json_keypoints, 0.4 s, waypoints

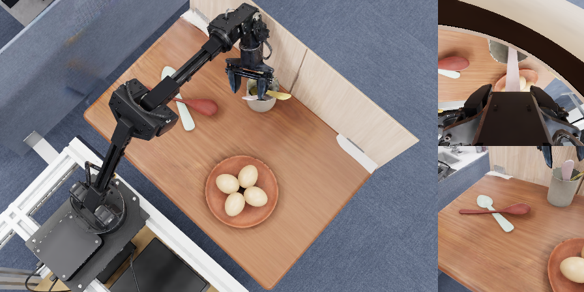R 370 -67 135, -43 -41 -81, 34 -90 28, 46. Camera 51 -298 1210, 17 18 -97, 67 -74 -2
{"arm": {"points": [421.4, -17.6, 231.3, 358.9, -37.0, 125.4, 381.6, -96.6, 143.7]}}

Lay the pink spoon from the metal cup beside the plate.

{"arm": {"points": [411.3, -23.4, 226.0, 351.4, -45.7, 119.4, 375.0, -103.6, 138.2]}}
